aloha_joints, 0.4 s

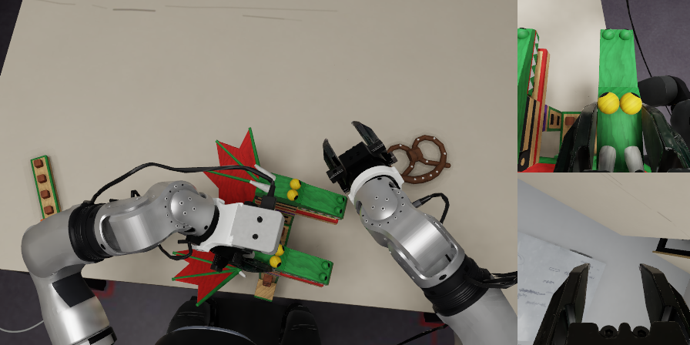R joints -111 -79 68 -10 -78 -57 15, 362 -121 281, 78 29 -55, -53 77 -35, 40. L joints -105 51 -48 -14 -77 69 -47, 197 -38 247, -15 -69 -71, -98 18 3, 32. Camera 99 -30 919, 30 3 -95, 9 -100 0
[-1.830, 0.894, -0.836, -0.241, -1.341, 1.206, -0.821, 0.39, -1.945, -1.375, 1.188, -0.175, -1.366, -0.999, 0.261, 0.49]

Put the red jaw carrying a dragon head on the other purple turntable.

[-1.831, 0.895, -0.836, -0.244, -1.338, 1.215, -0.824, 0.56, -1.945, -1.375, 1.188, -0.175, -1.366, -0.999, 0.261, 0.48]
